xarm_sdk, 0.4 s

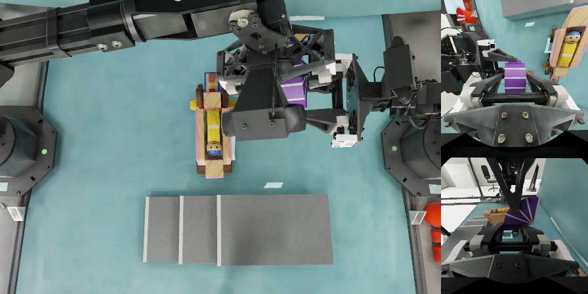R 52 -126 190, 4 98 -18, 100 -5 -2, 38. L 61 -99 243, -1 -41 -91, 3 91 -41, 66. Camera -131 8 668, 21 -1 -98, 0 -100 1
right.set_servo_cartesian([52.0, -126.2, 190.3, -173.9, -79.4, 81.2])
right.set_gripper_position(486)
left.set_servo_cartesian([60.6, -98.9, 243.1, -155.6, 0.5, 178.1])
left.set_gripper_position(839)

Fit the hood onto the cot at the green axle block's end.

right.set_servo_cartesian([51.1, -126.5, 182.7, -172.4, -78.3, 80.0])
right.set_gripper_position(0)
left.set_servo_cartesian([55.7, -107.2, 221.1, -155.9, -0.2, 177.8])
left.set_gripper_position(848)
